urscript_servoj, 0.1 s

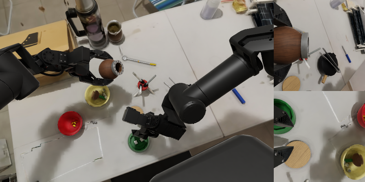R joints 99 -149 -60 -125 -107 22 -50, 272 26 69, 25 33 -91, 80 -59 0, 45. L joints 78 140 49 -82 53 -20 -43, 479 59 214, -8 -74 -66, -93 29 -21, 80. Camera 166 63 862, 30 -10 -95, -32 -95 0
servoj([1.7280, -2.6087, -1.0506, -2.1742, -1.8646, 0.3801, -0.8761]) # right
rq_move(149) # right
servoj([1.3669, 2.4463, 0.8591, -1.4301, 0.9286, -0.3476, -0.7510]) # left
rq_move(67) # left

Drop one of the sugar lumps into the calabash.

servoj([1.6779, -2.6198, -1.0239, -2.1963, -1.7990, 0.4653, -0.7766]) # right
rq_move(151) # right
rq_move(164) # left
